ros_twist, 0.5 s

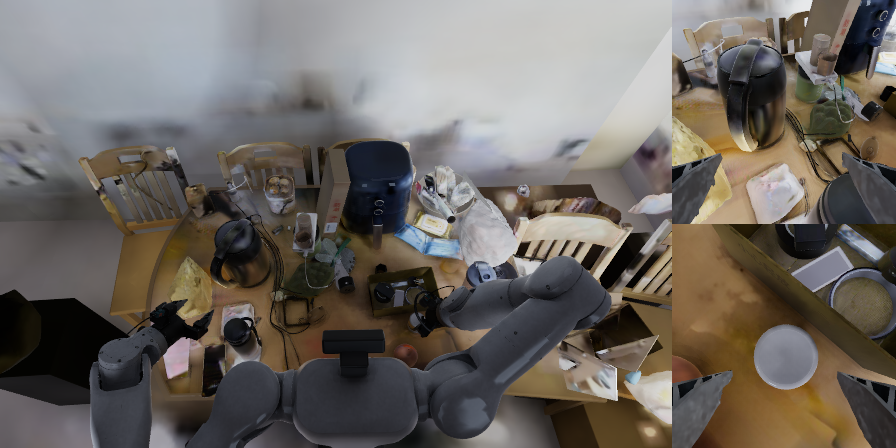R 288 -231 86, 23 26 -94, 74 -67 0, 71. L 249 403 305, 75 -32 -57, -37 -93 3, 83. Camera -148 17 1300, 55 2 -83, -1 -100 -2

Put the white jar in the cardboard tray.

right_twist: {linear: {x: 0.006, y: 0.006, z: -0.023}, angular: {x: 0.00, y: 0.00, z: 0.00}}
right_gripper: {position: 0.072}
left_twist: {linear: {x: 0.000, y: 0.000, z: 0.000}, angular: {x: 0.00, y: 0.00, z: 0.00}}
left_gripper: {position: 0.083}
